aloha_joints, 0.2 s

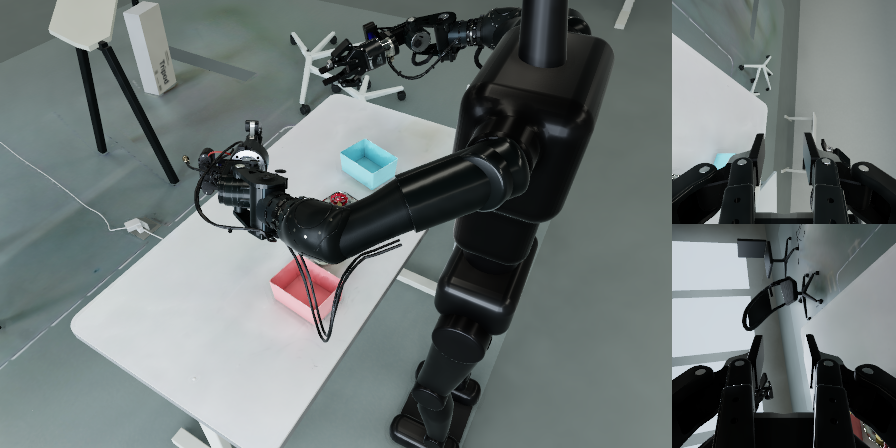R joints 50 -40 36 56 -25 42 2, 540 -213 303, 63 73 -26, -15 -21 -97, 34. L joints -60 31 -24 -56 30 -39 -8, 533 101 302, 49 -83 -26, 6 -27 96, 35. Camera -94 826 956, 36 -61 -70, -87 -49 -2
[-1.039, 0.540, -0.422, -0.975, 0.521, -0.685, -0.132, 0.40, 0.868, -0.707, 0.634, 0.979, -0.434, 0.726, 0.039, 0.39]

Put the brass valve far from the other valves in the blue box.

[-1.151, 0.578, -0.350, -0.983, 0.587, -0.784, 0.026, 0.39, 0.936, -0.713, 0.562, 1.043, -0.611, 0.754, -0.017, 0.39]
